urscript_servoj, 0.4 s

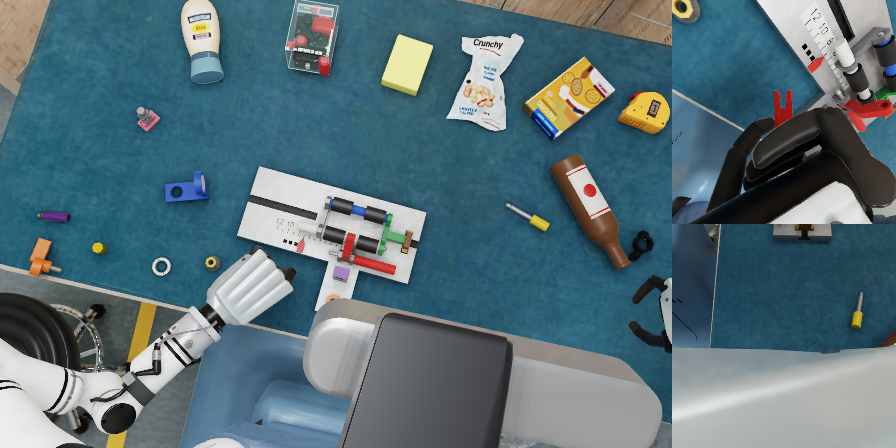R joints 19 -37 3 -105 -81 50 23, 334 -421 191, 4 58 -82, 100 -6 0, 25, tips -31 81 134, -35 121 133, -30 80 72, -46 83 67, -64 89 60. L joints -21 -90 3 -107 91 68 69, 282 127 98, 14 -30 -94, 68 -66 31, 16, tips 33 84 132, 38 116 130, 32 81 71, 49 85 65, 65 90 57. Camera 194 1 1125, 19 4 -98, 20 -98 0
servoj([0.3263, -0.6422, 0.0585, -1.8311, -1.4075, 0.8775, 0.3953]) # right
rq_move(187) # right
set_thumb([-0.031, 0.081, 0.134]) # right
set_index([-0.035, 0.121, 0.133]) # right
set_middle([-0.030, 0.080, 0.072]) # right
set_ring([-0.046, 0.083, 0.067]) # right
set_little([-0.064, 0.089, 0.060]) # right
servoj([-0.3730, -1.5692, 0.0587, -1.8726, 1.5847, 1.1914, 1.2014]) # left
rq_move(211) # left
set_thumb([0.033, 0.084, 0.132]) # left
set_index([0.038, 0.116, 0.130]) # left
set_middle([0.032, 0.081, 0.071]) # left
set_ring([0.049, 0.085, 0.065]) # left
set_little([0.065, 0.090, 0.057]) # left

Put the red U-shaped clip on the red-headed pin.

rq_move(175) # right
set_thumb([-0.031, 0.082, 0.134]) # right
servoj([-0.4125, -1.7272, -0.2085, -2.0209, 1.0470, 1.1514, 1.1844]) # left
rq_move(255) # left
set_thumb([0.033, 0.083, 0.132]) # left
